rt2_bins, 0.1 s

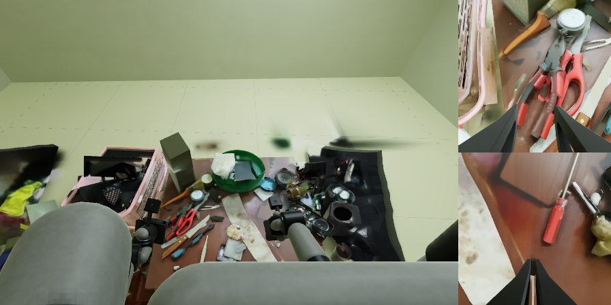R 434 -108 52, 32 5 -95, 12 -99 -2, 5. L 444 305 106, 70 -14 -70, -20 -98 -1, 34. Base. Camera 64 58 873, 69 0 -72, 0 -100 0

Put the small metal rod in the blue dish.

0 127 127 129 127 129 130 255 128 128 128 128 128 128 157 128 128 128
